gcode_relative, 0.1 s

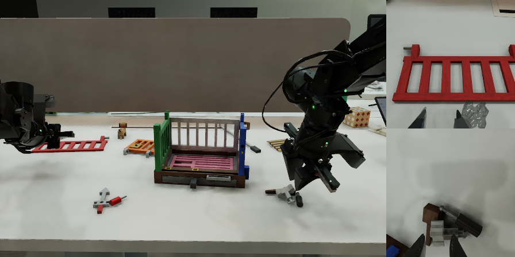R 339 -185 41, 33 8 -94, -91 -23 -34, 24. L 548 381 47, 86 6 -50, 6 -100 -1, 25. Camera -228 17 343, 95 0 -32, 0 -100 0

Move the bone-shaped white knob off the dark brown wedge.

T1 G91 G1 X0.6 Y0.2 Z-2.7 A0.0 B0.0 C0.0 S22.8
T2 G91 G1 X0.0 Y0.0 Z0.0 A0.0 B0.0 C0.0 S25.7
